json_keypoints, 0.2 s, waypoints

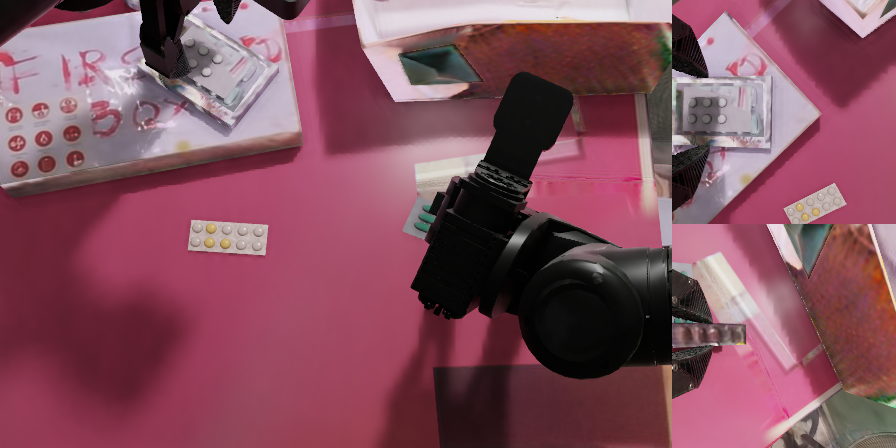R 449 -152 48, 44 -24 -87, -43 -90 4, 22. L 593 137 91, -2 2 -100, -86 52 3, 63. Camera 156 -7 856, 32 1 -95, 3 -100 0
{"right": {"points": [396.2, -122.4, 152.4, 457.5, -132.8, 47.7, 439.5, -170.4, 49.1]}, "left": {"points": [595.8, 134.9, 211.0, 557.5, 158.3, 92.2, 629.0, 115.2, 90.0]}}

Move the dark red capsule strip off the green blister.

{"right": {"points": [388.1, -155.4, 148.2, 453.1, -163.8, 46.5, 443.1, -193.4, 47.3]}, "left": {"points": [585.0, 134.6, 209.1, 546.0, 155.8, 90.0, 618.8, 114.6, 88.2]}}
